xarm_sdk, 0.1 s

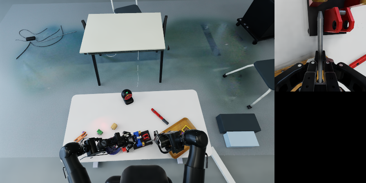R 337 -138 81, 25 8 -97, 93 27 26, 10. L 338 23 105, 25 -83 -50, -96 -28 -2, 39. Camera 79 -10 1292, 49 1 -87, -1 -100 -2
right.set_servo_cartesian([337.1, -138.1, 81.5, 164.9, -0.5, 106.7])
right.set_gripper_position(98)
left.set_servo_cartesian([338.3, 23.3, 105.2, -178.2, -59.8, -75.0])
left.set_gripper_position(376)

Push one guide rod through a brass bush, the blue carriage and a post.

right.set_servo_cartesian([335.4, -132.5, 81.5, 164.9, -0.5, 106.7])
right.set_gripper_position(0)
left.set_servo_cartesian([336.7, 22.9, 103.9, -178.2, -59.5, -75.1])
left.set_gripper_position(327)
